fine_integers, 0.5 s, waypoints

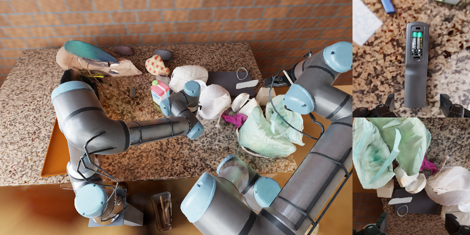R 375 -415 427, 49 -2 -87, -1 100 -2, 88. L 412 -73 77, 0 0 -100, 85 -52 0, 73. Camera -137 13 1010, 54 -1 -84, -4 -100 -1
37543,-41514,42737,-162,26281,-294,8760,41174,-7278,7747,27378,15333,-34,7317

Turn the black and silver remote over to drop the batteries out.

37543,-41514,42738,-162,26281,-294,8760,41087,-7406,1296,27578,14933,-34,7253
